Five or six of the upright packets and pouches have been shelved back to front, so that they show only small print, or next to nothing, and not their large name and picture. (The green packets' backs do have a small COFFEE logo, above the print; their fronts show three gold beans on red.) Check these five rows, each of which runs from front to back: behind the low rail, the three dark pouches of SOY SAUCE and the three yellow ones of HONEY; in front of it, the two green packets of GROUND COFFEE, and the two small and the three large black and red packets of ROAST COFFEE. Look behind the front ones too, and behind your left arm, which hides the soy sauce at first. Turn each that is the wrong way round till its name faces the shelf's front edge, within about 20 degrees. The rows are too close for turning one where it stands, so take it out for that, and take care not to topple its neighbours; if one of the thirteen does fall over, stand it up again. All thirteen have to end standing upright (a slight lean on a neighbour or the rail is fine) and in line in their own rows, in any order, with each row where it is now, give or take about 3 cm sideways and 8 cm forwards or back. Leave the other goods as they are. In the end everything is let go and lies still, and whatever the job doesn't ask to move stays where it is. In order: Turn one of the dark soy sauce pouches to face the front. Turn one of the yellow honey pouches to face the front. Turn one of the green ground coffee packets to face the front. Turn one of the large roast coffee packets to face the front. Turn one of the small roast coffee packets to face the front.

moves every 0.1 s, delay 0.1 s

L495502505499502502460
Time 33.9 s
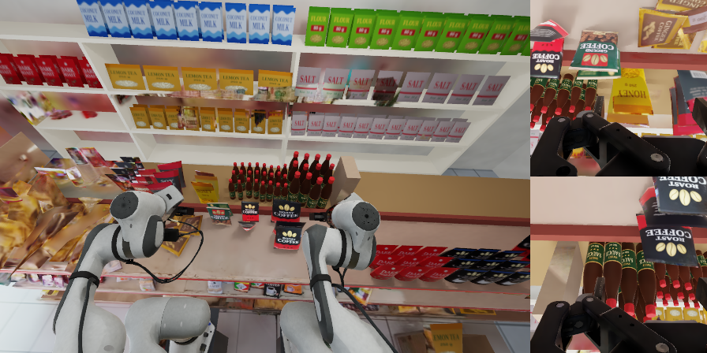C550 R563689354502587549400500504088e541648204 L415691361503588547400501505088e422646212

L491504511498505503460
L478510527495511507460
L470513538494517509465
L461519549492521511474
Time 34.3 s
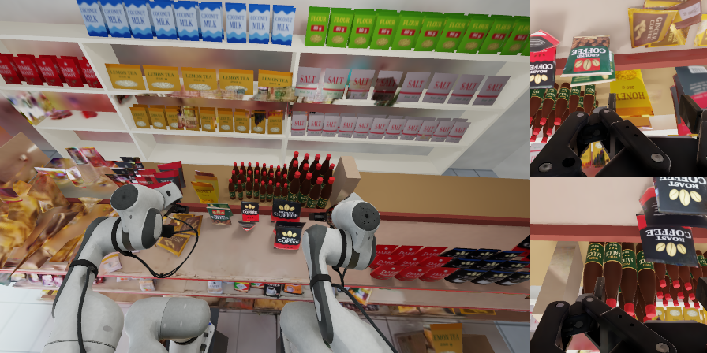C550 R563689354502587549400500504088e541648204 L408695369500591542402491520057e419638224

L457522553491523511483
L454528554491524511492
L455532555491525510500
L456535554492526509500
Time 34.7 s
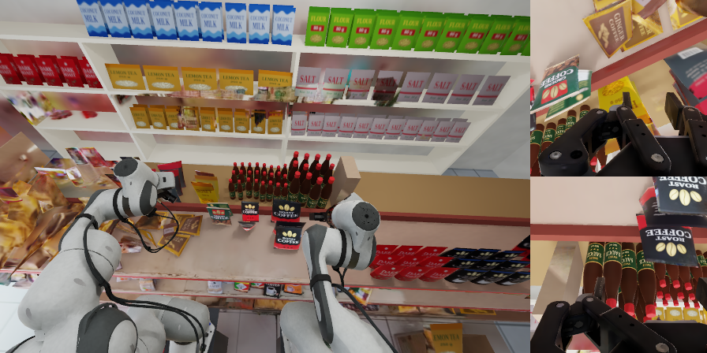C550 R563689354502587549400500504088e541648204 L392705388498595531416481550039e414624252

L456536554492526508500
L455533555492526506500
L456531555492527505500
L457524555492527504500
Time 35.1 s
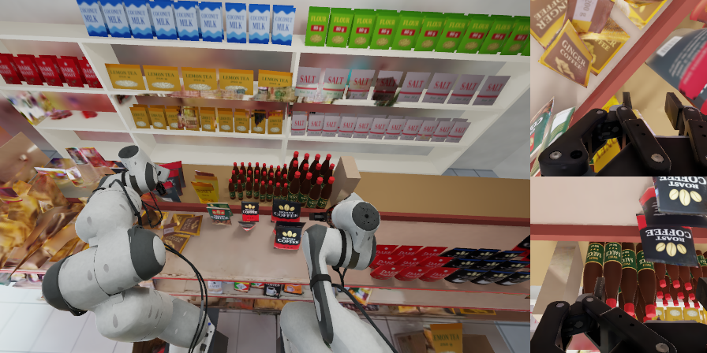C550 R563689354502587549400500504088e541648204 L371721412496598520448481583039e417625293

L457522554492527503500
L464515545493522501500
L473509535495516500500
L487502519497509499500
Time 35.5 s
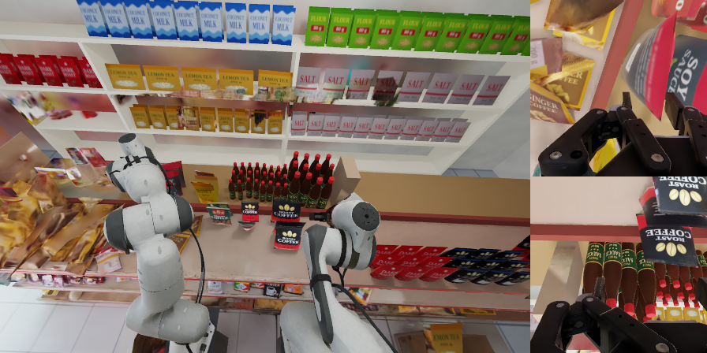C550 R563689354502587549400500504088e541648204 L356729431497599511479488597039e420638322

L495501509499505499500
L499501503
hold
hold
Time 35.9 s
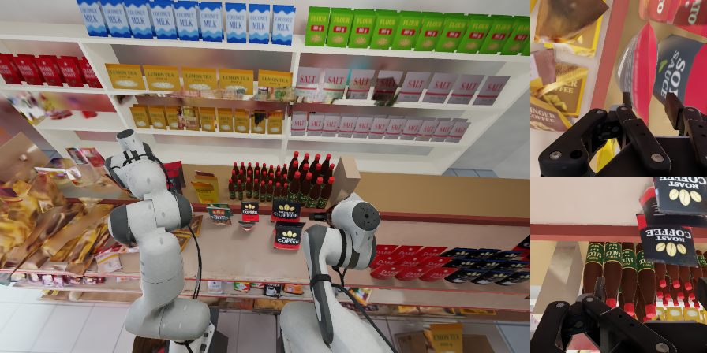C550 R563689354502587549400500504088e541648204 L354730433498599510483489598039e418642326

hold
hold
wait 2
L499508503500499500500
L498515505500498500500
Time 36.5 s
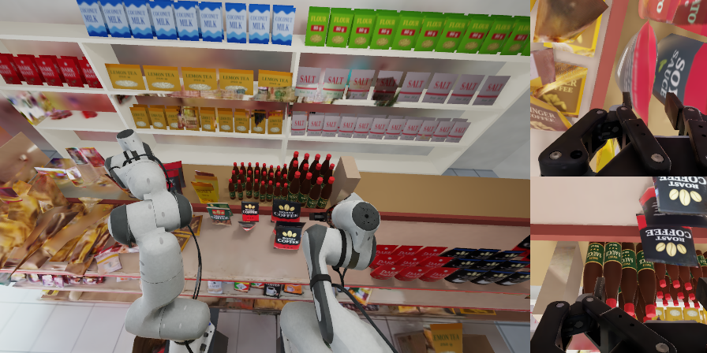C550 R563689354502587549400500504088e541648204 L355730434498599510482490598039e418643328

L497530508
L498538508500498500500
L498537506
L498530504
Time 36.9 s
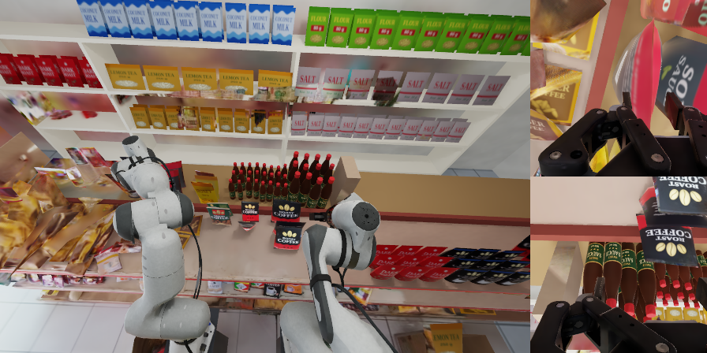C550 R563689354502587549400500504088e541648204 L354745436498600510480490597039e417647332

L499517502
L500510501
L500504501500500500461
L500501502500500500461
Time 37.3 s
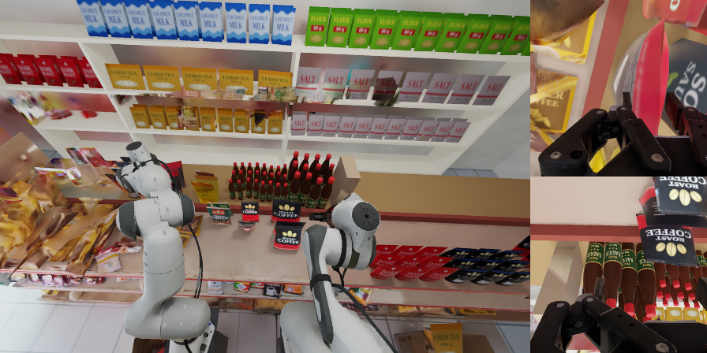C550 R563689354502587549400500504088e541648204 L354750437498599510480490597036e416650334

L499500501500500501464
L500500501500500500473
L500500500500500500476
L500499500500500500478
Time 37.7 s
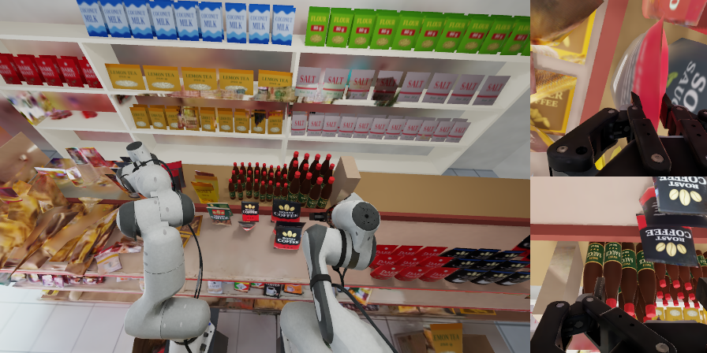C550 R563689354502587549400500504088e541648204 L353750437498599510480490597021e416650334

L500499500500500500479
L500499500500500500480
L499497503498500500490
L499494505496500500490
L498486508493500499490
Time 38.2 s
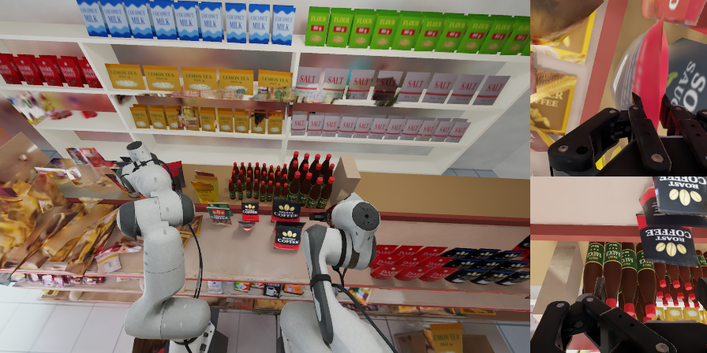C550 R563689354502587549400500504088e541648204 L353750438498600508480491598021e416651335

L497479509492500498490
L497468507495500499490
L497464504
L500458500
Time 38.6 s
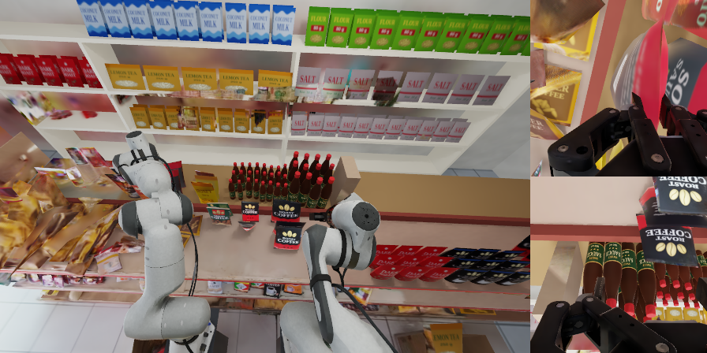C550 R563689354502587549400500504088e541648204 L353742441500600500480500598021e412656338

L501453498
L500444499
L500440499
L500439499
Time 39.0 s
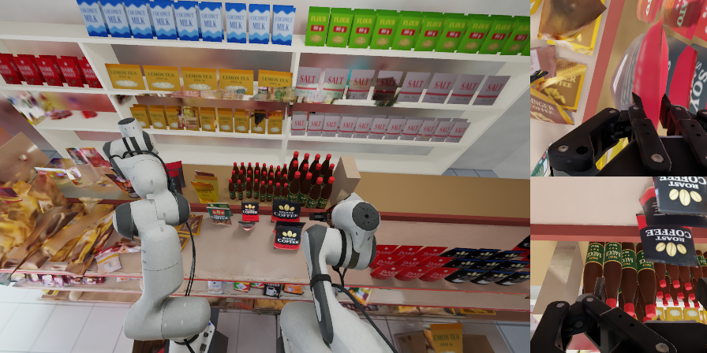C550 R563689354502587549400500504088e541648204 L353719440499600501480499598021e410654335

L500440499499499499490
L500448499500491500490
L501455499501484500490
L502468499502471501490
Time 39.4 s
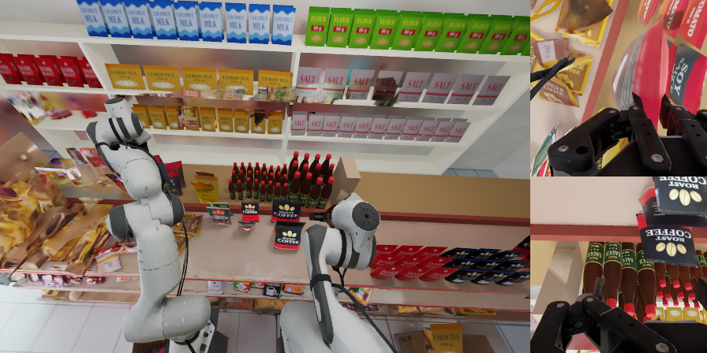C550 R563689354502587549400500504088e541648204 L352698440499600501468499595021e406655335

L502475497502460500490
L500486497501452500490
L502492498501448499490
L502495498500446499490
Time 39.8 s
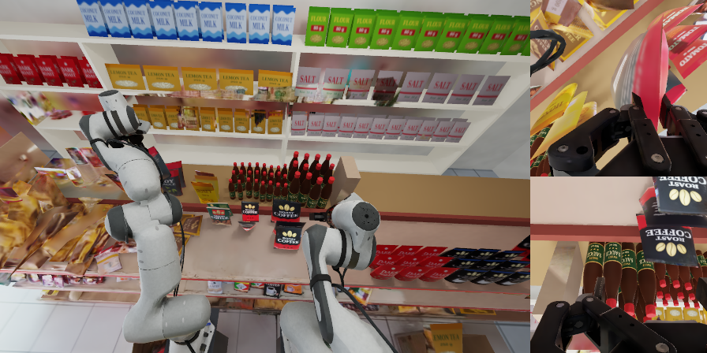C550 R563689354502587549400500504088e541648204 L352692438499600501415498552021e405655335

L502496500501446499490
L501496499501445499490
L501496499501448499490
L502496499501468499490
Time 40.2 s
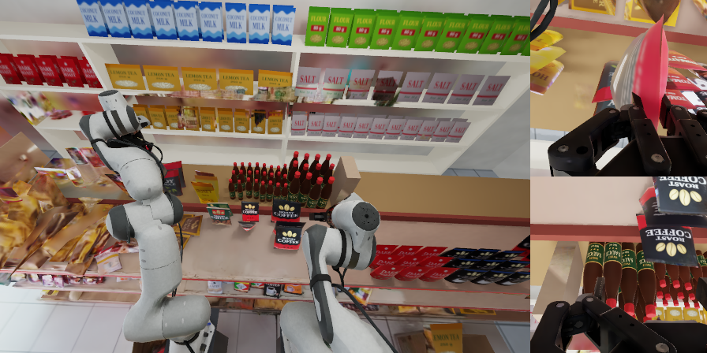C550 R563689354502587549400500504088e541648204 L352692438499600501403499475021e406655335

L502496499501467499490
L500496498500453499490
L501496499500446500490
L502496499500446500490
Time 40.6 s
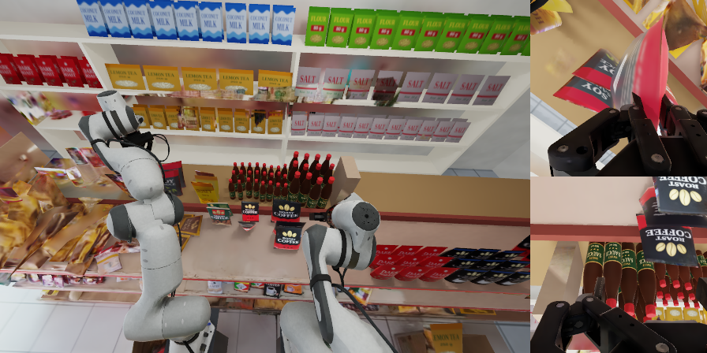C550 R563689354502587549400500504088e541648204 L352692438500600501436500423021e407654335

L501496499501447500490
L501495499501448499490
L500496499501459499490
L501496499500470500490
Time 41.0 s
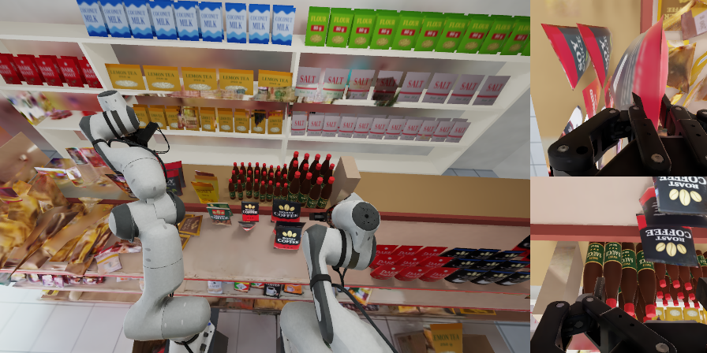C550 R563689354502587549400500504088e541648204 L352692437500600501503501400021e408655336

L501496500500483501490
L502496500501492500490
L501496500501497500490
L500496499
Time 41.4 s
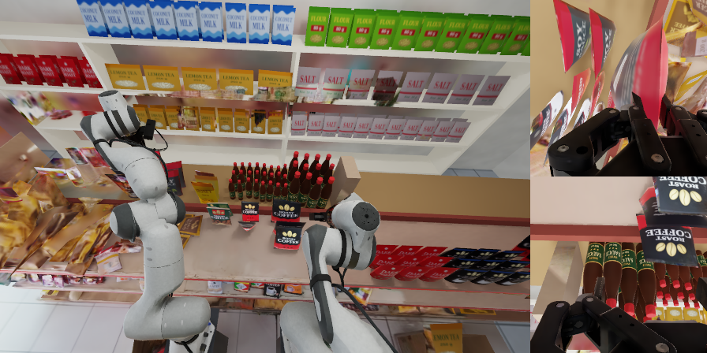C550 R563689354502587549400500504088e541648204 L352693437500600501521501402021e408655336

L500495500
L501496500
L500496499
L500497499
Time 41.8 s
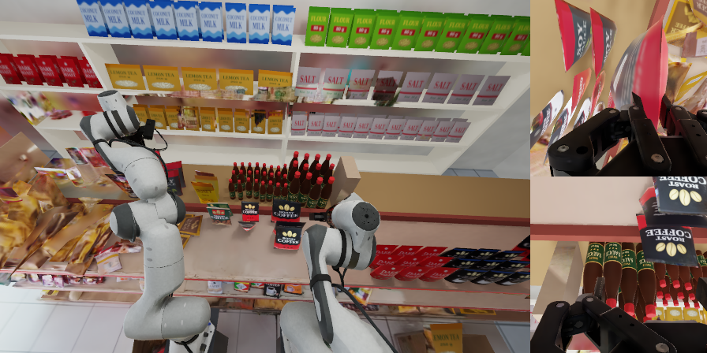C550 R563689354502587549400500504088e541648204 L352692437500600501520501402020e408654336

hold
hold
hold
L500505502
L500510504
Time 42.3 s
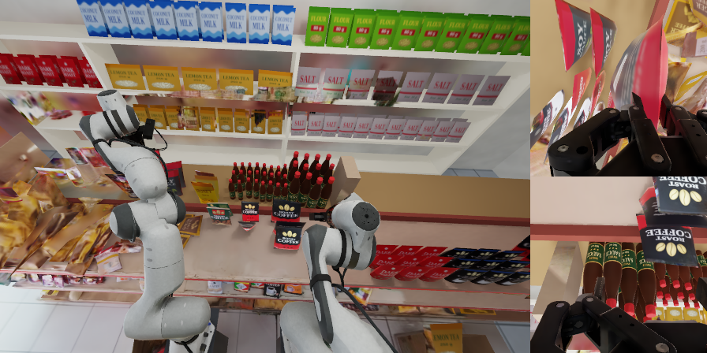C550 R563689354502587549400500504088e541648204 L352692437500600501520501402020e409654336

L499524506499500501490
L499534506
L499549503
L500556500
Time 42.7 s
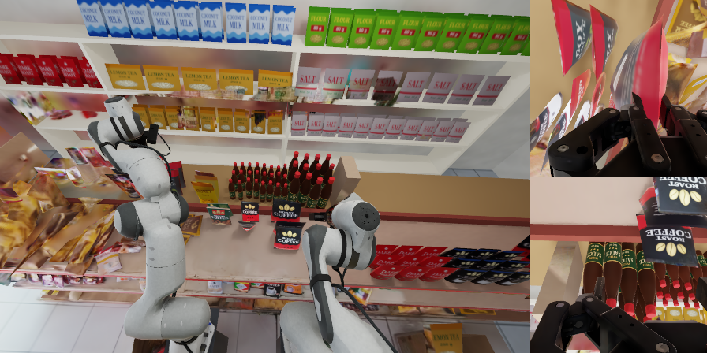C550 R563689354502587549400500504088e541648204 L352703439499600500520500402020e411655337

L500561497
L501561497
L501555498
L500550499
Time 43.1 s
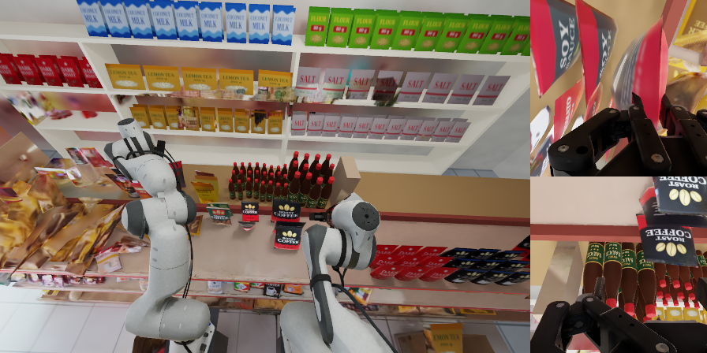C550 R563689354502587549400500504088e541648204 L352731438498600500520500402020e417654337

L500540501499500499490
L500535502
L499526506495500499490
L498520509493500498490
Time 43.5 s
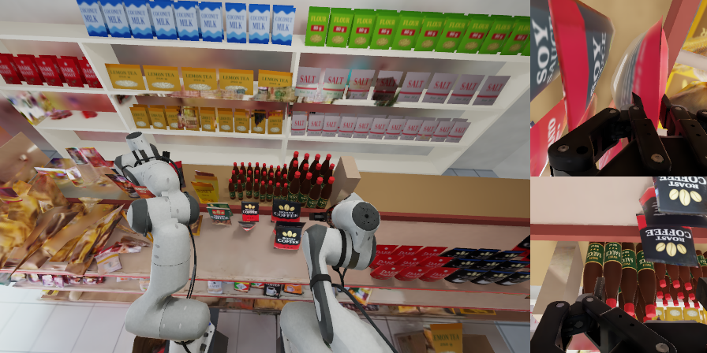C550 R563689354502587549400500504088e541648204 L352747439499600497520498402020e417660341

L499511508493500498490
L498505506495500498490
L500501501498500499521
L501501501499500500521
